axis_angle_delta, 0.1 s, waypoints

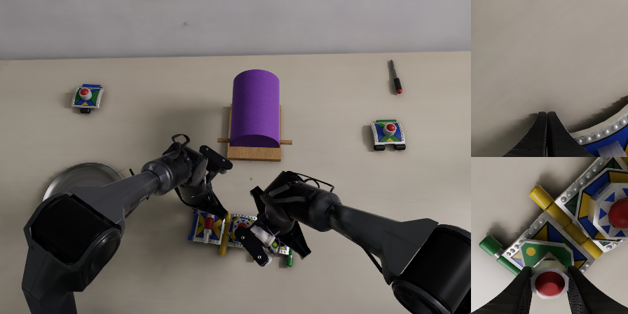R 221 -64 59, 0 -1 -100, 80 60 -1, 28. L 295 107 17, -1 0 -100, -62 -78 1, 0. Camera 10 -1 872, 43 3 -90, 1 -100 -3

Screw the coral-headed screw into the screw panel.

right position: 0.0 0.0 -0.6; rotation: -0.14 0.08 -0.99 0.6; gripper: 0.0
left position: 0.1 0.0 0.0; rotation: -0.15 -0.92 0.37 0.3
